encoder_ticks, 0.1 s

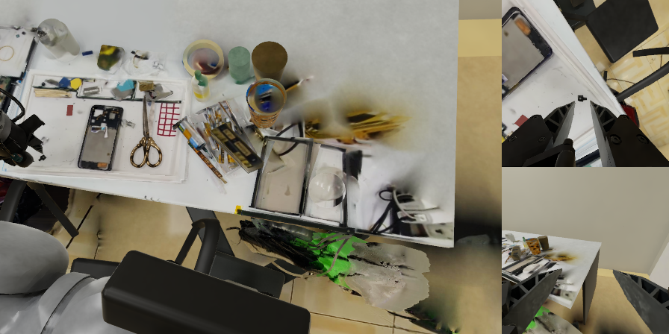R joints -146 -45 137 -78 55 -15 68, 250 -506 223, 85 45 -27, 47 -88 0, 78. L joints 76 6 -23 -91 19 -20 -32, 185 528 35, 0 0 -100, -90 43 0, 24. Camera 96 -15 864, 25 8 -97, 31 -95 0
383,1535,3609,1162,2671,1875,2824,78,2918,2116,1790,1017,2268,1824,1687,24

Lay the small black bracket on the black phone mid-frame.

383,1535,3609,1162,2671,1875,2824,78,2918,2113,1790,1018,2268,1825,1687,25
